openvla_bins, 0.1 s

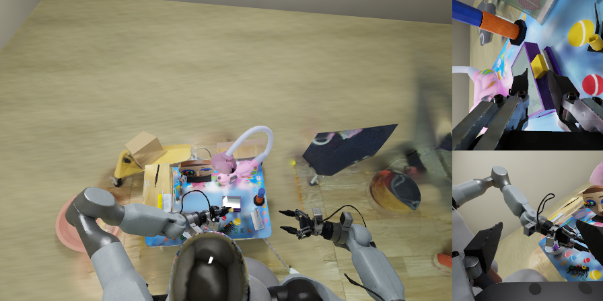R 210 262 988, -97 -23 1, 12 -46 88, 82. L 13 285 1247, 77 -10 63, -26 86 45, 22. Camera 1288, -1 -47 -88

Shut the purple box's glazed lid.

128 128 128 128 128 128 227 123 131 123 131 126 131 61
